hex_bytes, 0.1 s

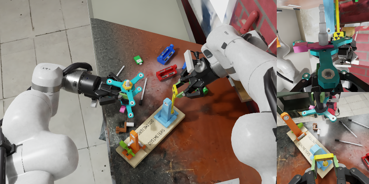R 148 1017 615, -69 71 -13, -17 1 99, 40. L -40 989 587, 96 0 -27, 27 1 96, 22. Camera 1208, 0 86 51, 100 0 0

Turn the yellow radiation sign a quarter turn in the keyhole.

8057F57FD76B7FF897FFF800800800800800800FF5
